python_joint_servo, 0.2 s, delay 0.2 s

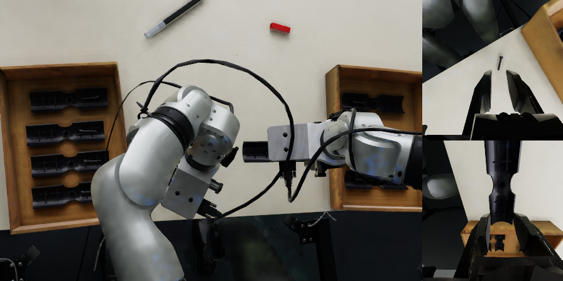R joints -119 -46 111 -15 72 59 31, 246 -97 93, 0 -1 -100, 100 1 0, 32. L joints -92 37 -103 25 -3 -77 -71, 195 100 37, -39 19 -90, 46 89 -1, 22. Camera 161 223 847, 13 -21 -97, -2 -98 21
right.servo_j([-2.070, -0.799, 1.940, -0.267, 1.251, 1.024, 0.544])
right.gripper.move(0.032)
left.servo_j([-1.610, 0.647, -1.793, 0.443, -0.051, -1.339, -1.246])
left.gripper.move(0.022)

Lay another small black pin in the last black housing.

right.servo_j([-2.070, -0.799, 1.941, -0.266, 1.251, 1.023, 0.545])
right.gripper.move(0.021)
left.servo_j([-1.613, 0.645, -1.806, 0.441, -0.044, -1.336, -1.245])
left.gripper.move(0.021)
